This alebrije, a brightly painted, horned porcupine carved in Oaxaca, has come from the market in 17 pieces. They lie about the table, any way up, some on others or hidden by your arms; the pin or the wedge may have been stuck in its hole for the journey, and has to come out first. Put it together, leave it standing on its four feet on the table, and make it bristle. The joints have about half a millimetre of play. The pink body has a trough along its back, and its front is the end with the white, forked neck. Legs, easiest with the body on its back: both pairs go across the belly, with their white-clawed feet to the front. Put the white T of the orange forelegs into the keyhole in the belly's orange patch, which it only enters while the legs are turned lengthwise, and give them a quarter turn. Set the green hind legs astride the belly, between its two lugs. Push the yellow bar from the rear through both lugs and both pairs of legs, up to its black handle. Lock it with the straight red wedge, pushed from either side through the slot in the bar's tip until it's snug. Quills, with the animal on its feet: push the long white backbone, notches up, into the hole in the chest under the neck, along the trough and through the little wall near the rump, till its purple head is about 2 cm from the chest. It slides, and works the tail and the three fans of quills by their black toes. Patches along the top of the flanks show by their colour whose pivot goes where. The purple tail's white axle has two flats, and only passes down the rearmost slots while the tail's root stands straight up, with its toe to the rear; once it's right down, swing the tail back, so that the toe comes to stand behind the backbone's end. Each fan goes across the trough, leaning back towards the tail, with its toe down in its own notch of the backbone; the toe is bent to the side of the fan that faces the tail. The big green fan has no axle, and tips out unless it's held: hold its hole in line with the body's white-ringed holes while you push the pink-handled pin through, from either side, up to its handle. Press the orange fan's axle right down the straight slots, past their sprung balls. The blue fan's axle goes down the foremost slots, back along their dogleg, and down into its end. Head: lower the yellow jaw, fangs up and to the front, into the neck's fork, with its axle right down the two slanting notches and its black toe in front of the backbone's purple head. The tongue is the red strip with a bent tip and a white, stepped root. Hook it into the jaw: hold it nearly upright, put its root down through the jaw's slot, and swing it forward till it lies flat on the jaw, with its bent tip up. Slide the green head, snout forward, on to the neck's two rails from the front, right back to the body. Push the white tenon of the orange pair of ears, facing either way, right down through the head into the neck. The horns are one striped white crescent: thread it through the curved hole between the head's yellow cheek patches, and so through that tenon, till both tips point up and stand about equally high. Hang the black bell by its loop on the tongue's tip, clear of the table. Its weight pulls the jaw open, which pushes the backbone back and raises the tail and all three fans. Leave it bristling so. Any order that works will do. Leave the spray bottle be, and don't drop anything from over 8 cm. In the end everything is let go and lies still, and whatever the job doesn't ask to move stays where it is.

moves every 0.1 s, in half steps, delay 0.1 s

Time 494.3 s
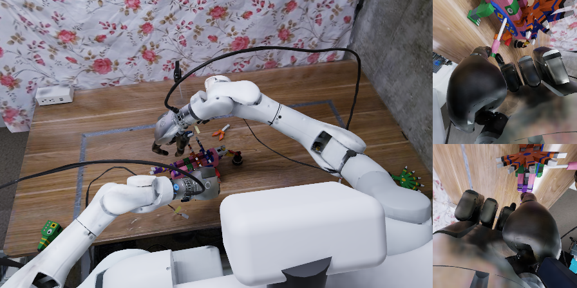C552 R464712407507600494595492471021e575669377 L486733388487586550589488544010e403680291

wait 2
L498498502502502498493
L495496503503504494493
L489496506503502494493
L484498512
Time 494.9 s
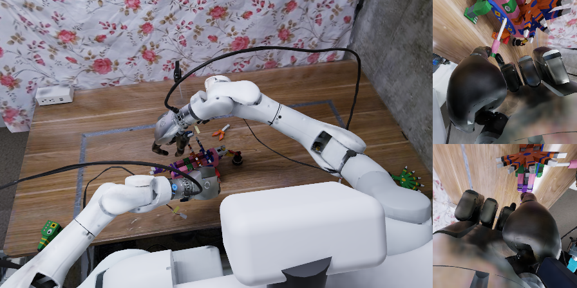C552 R464712407507600494595492471022e575669377 L487732389490585552590485541010e402680290

L488500510
L493500509
L497500506
hold
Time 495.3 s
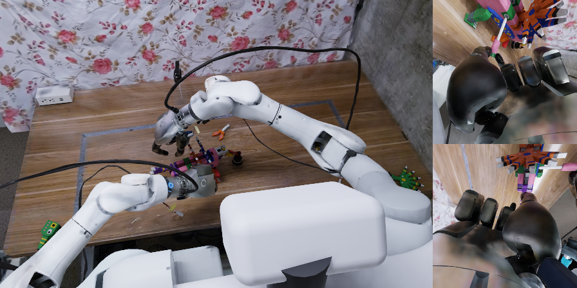C552 R464712407507600494595492471022e575669377 L485732390490585552590485542010e402679290

hold
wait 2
L498500502
L497500504
L497500508
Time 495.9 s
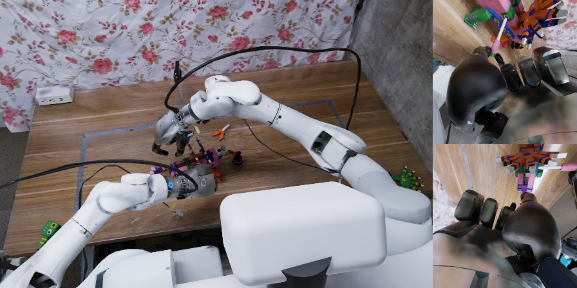C552 R464712407507600494595492471022e575669377 L485732391490585552590485542010e402679290

L496498510
L495498509
L495498509
L495500509
